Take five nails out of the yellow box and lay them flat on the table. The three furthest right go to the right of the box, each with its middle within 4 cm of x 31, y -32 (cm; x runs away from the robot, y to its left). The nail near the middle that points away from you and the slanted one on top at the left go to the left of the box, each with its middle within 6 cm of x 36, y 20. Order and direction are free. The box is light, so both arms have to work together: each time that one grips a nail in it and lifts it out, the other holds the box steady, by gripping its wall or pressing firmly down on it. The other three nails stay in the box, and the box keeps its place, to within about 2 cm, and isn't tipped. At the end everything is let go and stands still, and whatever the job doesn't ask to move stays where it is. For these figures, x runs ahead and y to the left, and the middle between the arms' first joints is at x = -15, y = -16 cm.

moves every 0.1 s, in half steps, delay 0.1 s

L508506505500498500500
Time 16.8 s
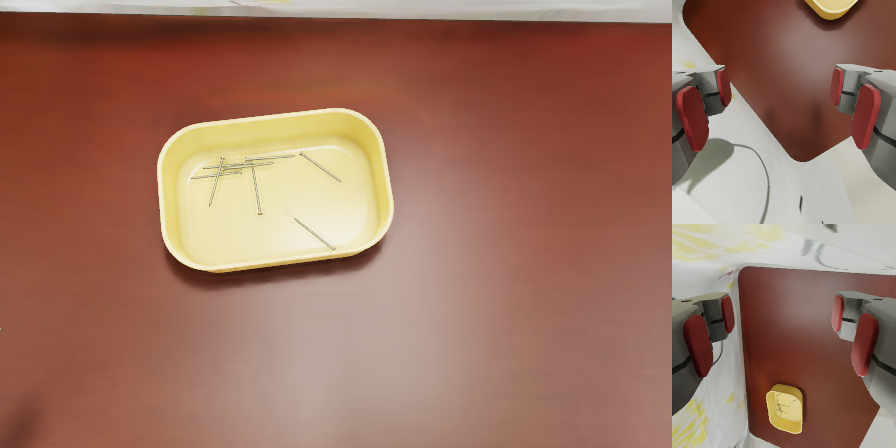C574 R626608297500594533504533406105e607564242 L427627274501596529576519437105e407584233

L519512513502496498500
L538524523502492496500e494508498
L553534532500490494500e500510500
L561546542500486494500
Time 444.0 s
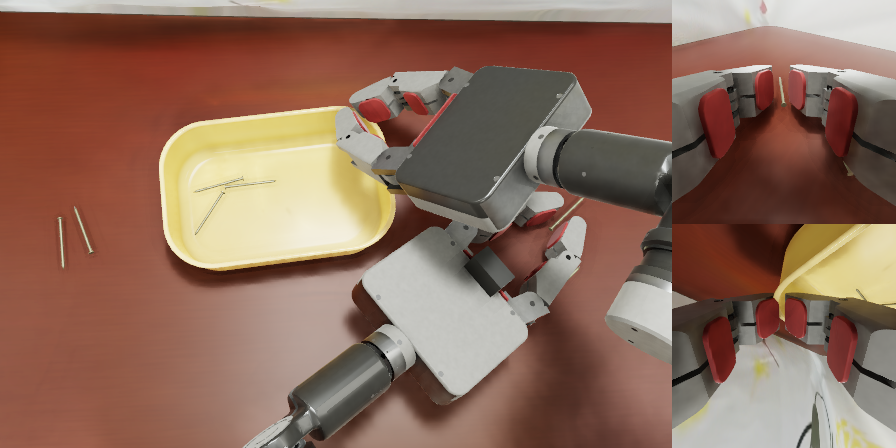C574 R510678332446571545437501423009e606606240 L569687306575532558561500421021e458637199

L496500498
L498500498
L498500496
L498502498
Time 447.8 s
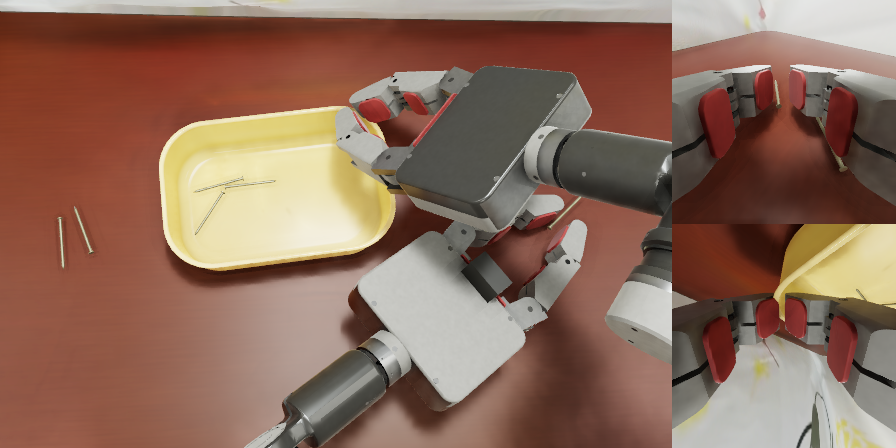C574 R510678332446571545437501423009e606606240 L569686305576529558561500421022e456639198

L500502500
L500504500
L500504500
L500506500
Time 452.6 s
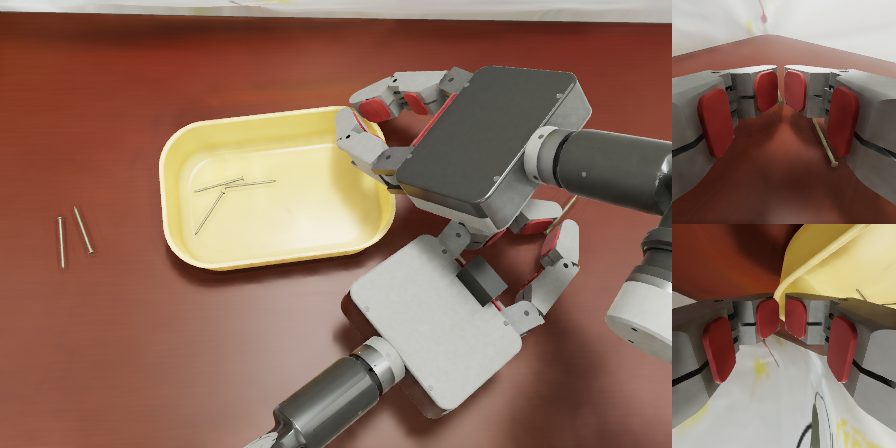C574 R510678332446571545437501423009e606606240 L567683303576530559561500421011e452641195

L481504461496500506500
L483500461498502504500
L485506465496502504500
L488506469496500504500
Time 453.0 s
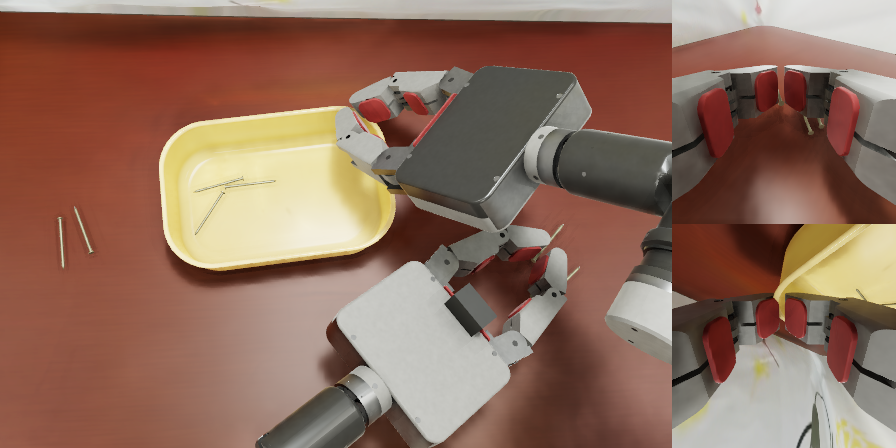C574 R510678332446571545437501423009e606606240 L563683296575534557561501421011e446645191

L490508479496500504500
L493510486496500504500
L495510490
L499510492498500502500
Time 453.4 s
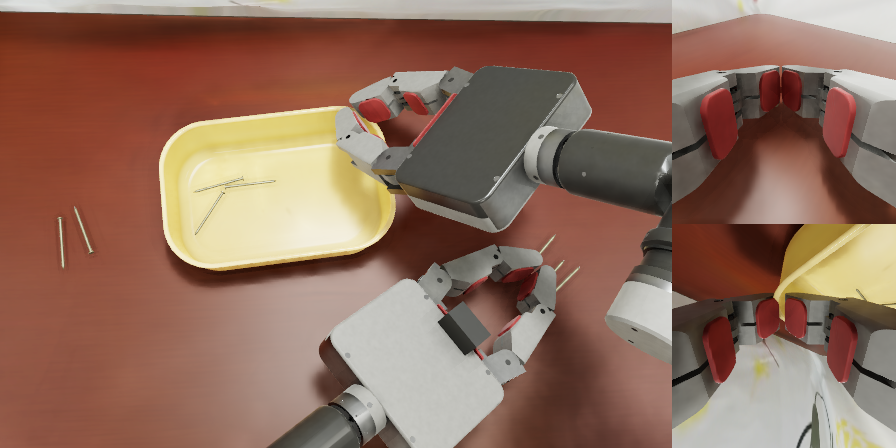C574 R510678332446571545437501423009e606606240 L561685291573538556561501420011e443646189

L500508496
hold
hold
hold
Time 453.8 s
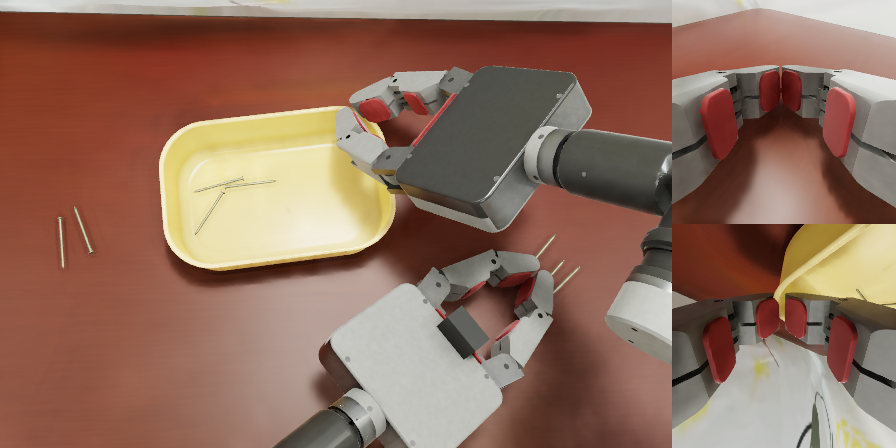C574 R510678332446571545437501423009e606606240 L560687290573539556561501421011e443646188

L498494502502498498511
L498488504504498496511
L498490506505496492500
L499492510507494491500
L499500510507494489500
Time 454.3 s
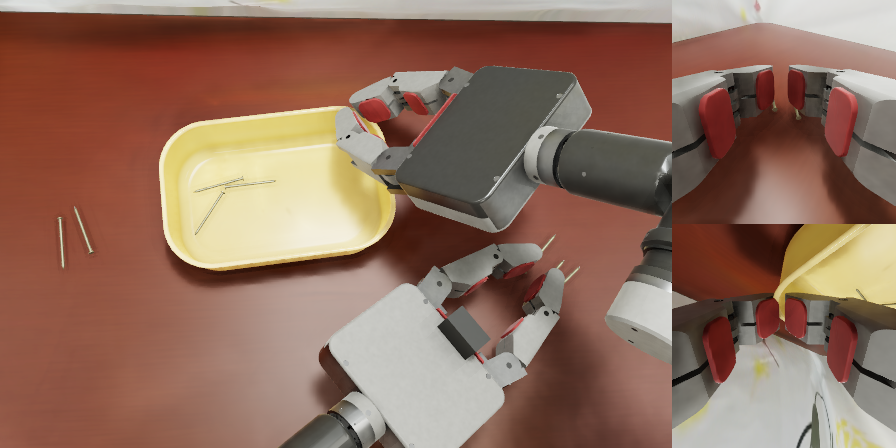C574 R510678332446571545437501423009e606606240 L561684291574533559562501422021e445646185

L499500512509494487500
L497504510505494492500
L499504508502496496500
L500502504
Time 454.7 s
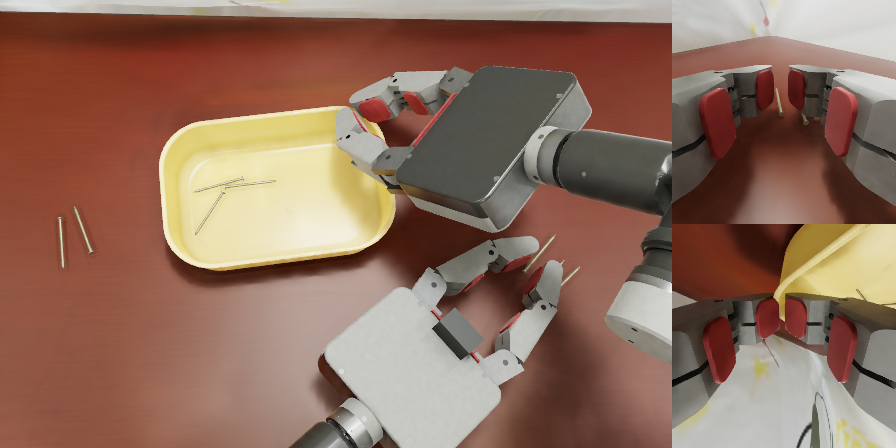C574 R510678332446571545437501423009e606606240 L561684293573525563565500424021e451646179

hold
hold
hold
L498502500
L496504498
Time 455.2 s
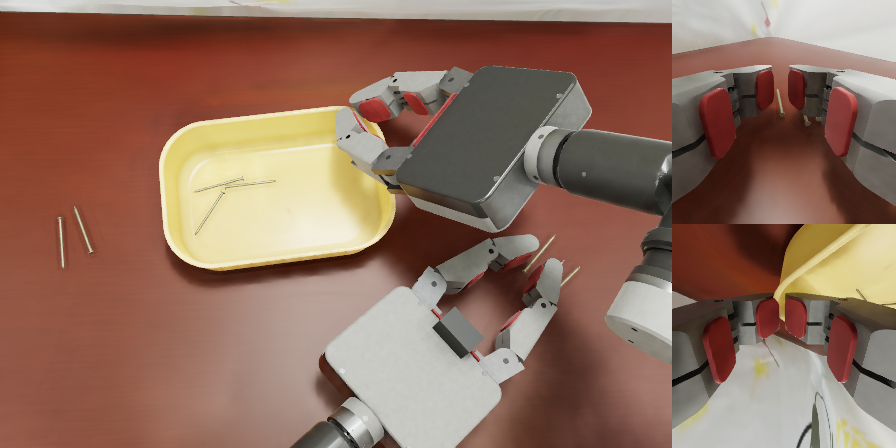C574 R510678332446571545437501423009e606606240 L561684293573524564566500425021e452646178

L496506498
L496506498
hold
L498504500
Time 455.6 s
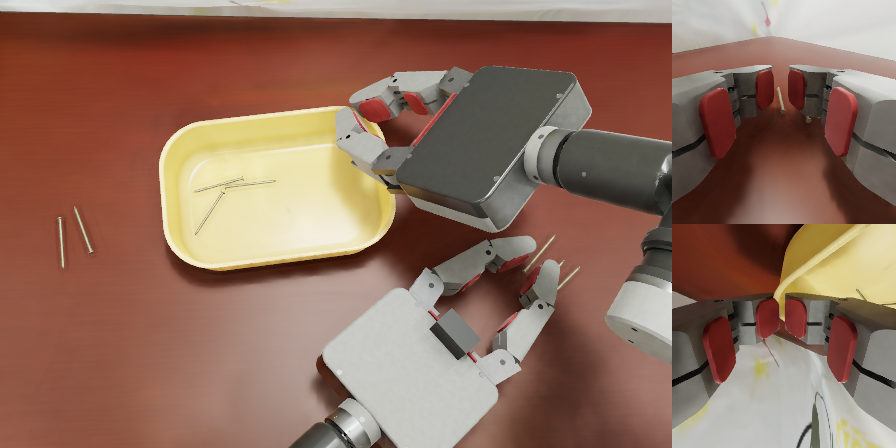C574 R510678332446571545437501423009e606606240 L560684293573524564566500425021e452646178

L498504498
L496504498
L496504500
L498504500
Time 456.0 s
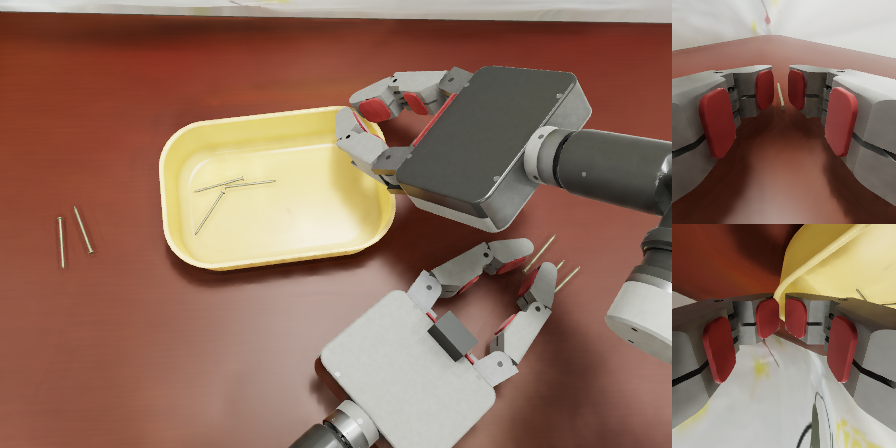C574 R510678332446571545437501423009e606606240 L560685293573524564566500424021e452646178

L498502500
L498504500
L500504500
L500504500
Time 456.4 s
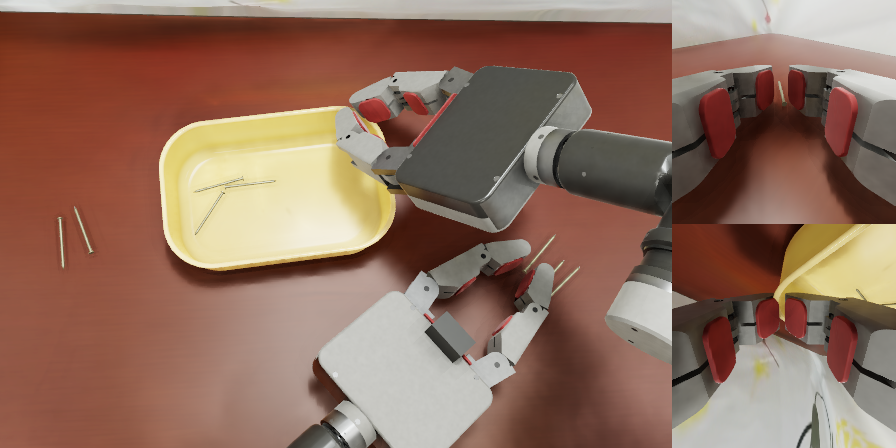C574 R510678332446571545437501423009e606606240 L559686293573525564566500424021e452646178

L500504500
L500504500
hold
hold
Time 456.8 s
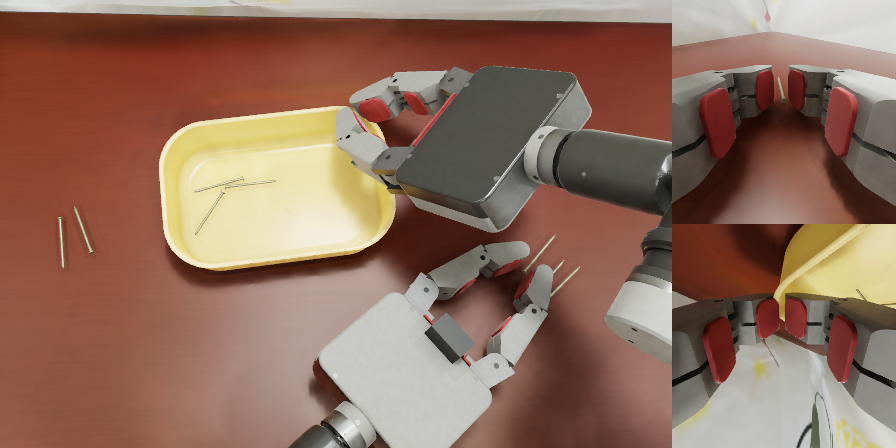C574 R510678332446571545437501423009e606606240 L559687293573525564566500424021e452646178

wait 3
L500502502
L500504504
L500504504
L500502504
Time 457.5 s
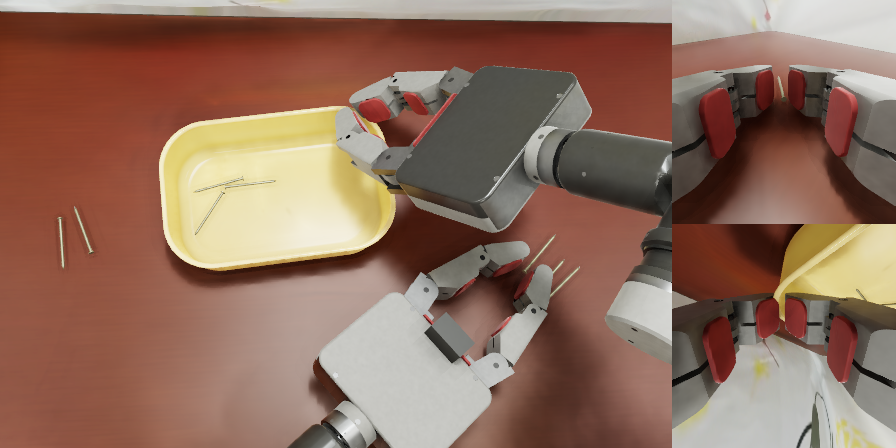C574 R510678332446571545437501423009e606606240 L559688293573525564566500424021e452646178

hold
L498500504
L496500504
hold
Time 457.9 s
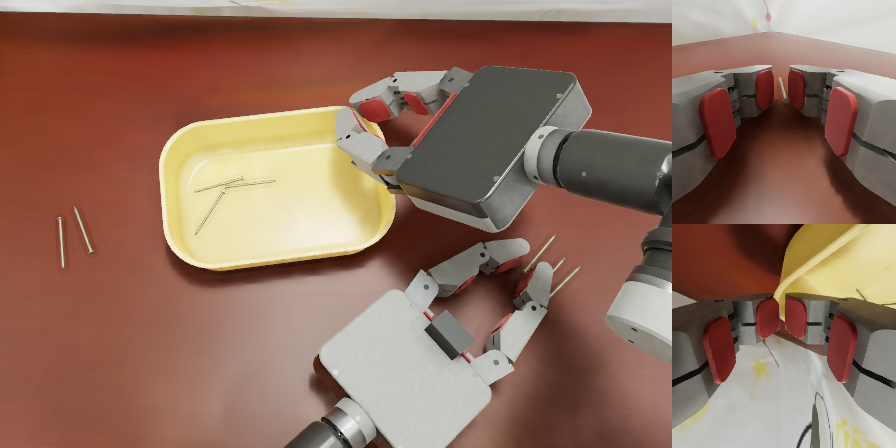C574 R510678332446571545437501423009e606606240 L559688293573524564566500424021e452646179

L498502502
L498502504
L496500504
hold
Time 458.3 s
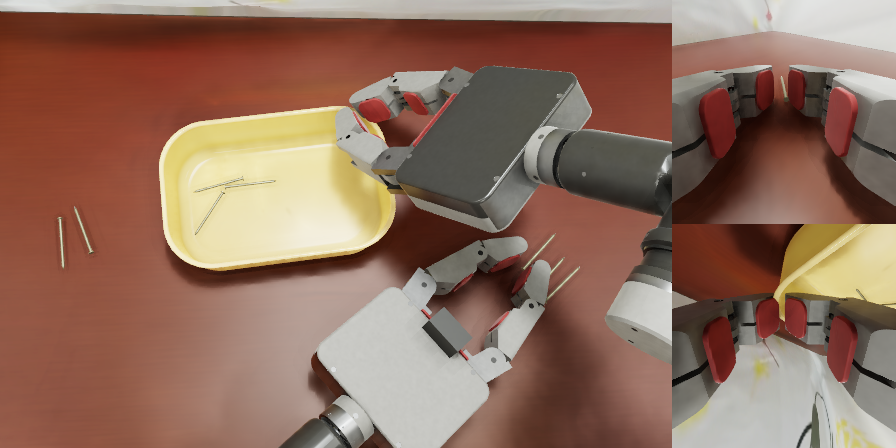C574 R510678332446571545437501423009e606606240 L559688294573524564565500424021e452646179

L498500502
L498502504
L498500504
L498500502
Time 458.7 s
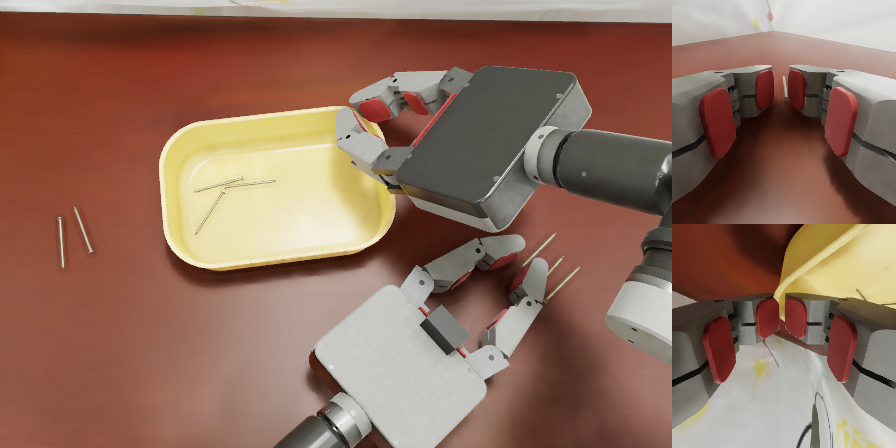C574 R510678332446571545437501423009e606606240 L558688295573525564565500424021e452646180

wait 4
L502500500502500498500
L502500498504500496500
hold
L502502500
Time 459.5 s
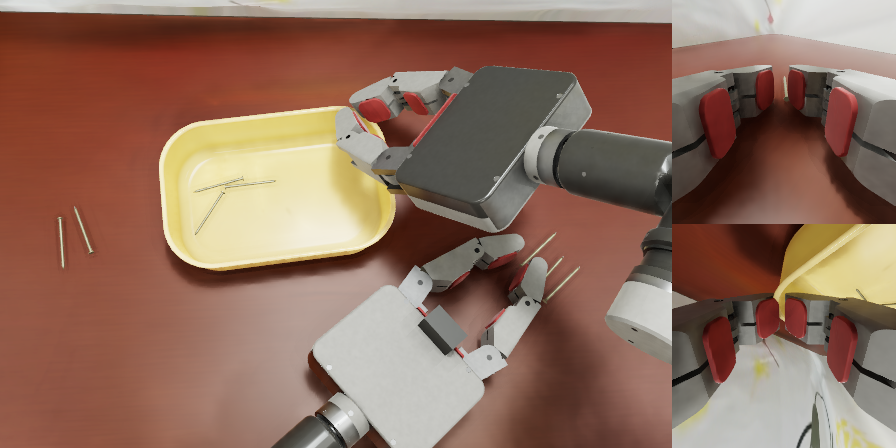C574 R510678332446571545437501423009e606606240 L558688295574523564565500424021e452646180

L504502502
L504502502
L504502502
hold
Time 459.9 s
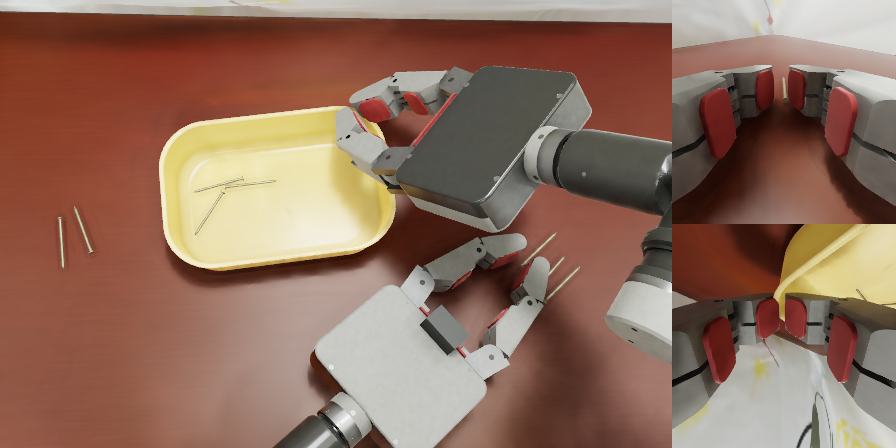C574 R510678332446571545437501423009e606606240 L559688295574522564565500424021e453645180

hold
hold
hold
hold
hold
